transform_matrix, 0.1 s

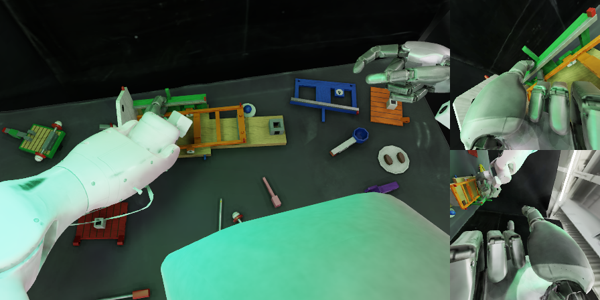R 478 -247 312, -7 99 -13, -83 2 56, 38, tips -49 -71 200, -46 -117 200, -25 -78 97, -5 -81 91, 14 -86 82. L 629 129 86, 91 -37 -19, -19 6 -98, 16, tips -44 81 193, -43 105 193, -27 76 99, -5 78 94, 13 84 84. Camera 159 60 799, 41 -7 -91, -17 -98 0
right matrix: -0.557 -0.828 -0.067 0.478 -0.142 0.015 0.990 -0.247 -0.818 0.561 -0.126 0.312; gripper: 0.038; thumb: -0.049 -0.071 0.200; index: -0.046 -0.117 0.200; middle: -0.025 -0.078 0.097; ring: -0.005 -0.081 0.091; little: 0.014 -0.086 0.082
left matrix: -0.378 -0.186 0.907 0.629 -0.925 0.058 -0.374 0.129 0.017 -0.981 -0.194 0.086; gripper: 0.016; thumb: -0.044 0.081 0.193; index: -0.043 0.105 0.193; middle: -0.027 0.076 0.099; ring: -0.005 0.078 0.094; little: 0.013 0.084 0.084

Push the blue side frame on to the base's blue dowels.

right matrix: -0.557 -0.828 -0.067 0.478 -0.142 0.016 0.990 -0.247 -0.818 0.561 -0.127 0.312; gripper: 0.040
left matrix: -0.379 -0.185 0.907 0.626 -0.925 0.059 -0.374 0.130 0.016 -0.981 -0.193 0.087; gripper: 0.018; index: -0.043 0.104 0.193
